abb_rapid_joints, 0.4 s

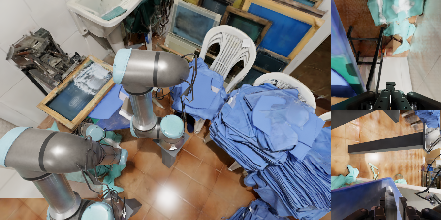R joints 32 -83 134 -89 -69 -74, 282 -269 55, -8 81 -57, -6 57 82, 26. L joints 30 -63 143 -192 -50 -57, 481 29 14, 71 7 -70, -10 100 0, 0. Camera -167 22 1081, 26 -33 -91, -79 -61 0
T_ROB_R: MoveAbsJ [32.2,-83.2,134.0,-88.9,-68.7,-74.0], vmax, fine, tool0;
T_ROB_R: g_MoveTo 26.5;
T_ROB_L: MoveAbsJ [30.4,-63.4,142.9,-192.0,-50.0,-57.1], vmax, fine, tool0;
T_ROB_L: g_MoveTo 0.0;

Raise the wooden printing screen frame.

T_ROB_R: MoveAbsJ [29.7,-77.6,132.3,-92.3,-70.7,-75.6], vmax, fine, tool0;
T_ROB_R: g_MoveTo 43.9;
T_ROB_L: MoveAbsJ [32.4,-84.4,138.0,-167.8,-50.7,-54.8], vmax, fine, tool0;
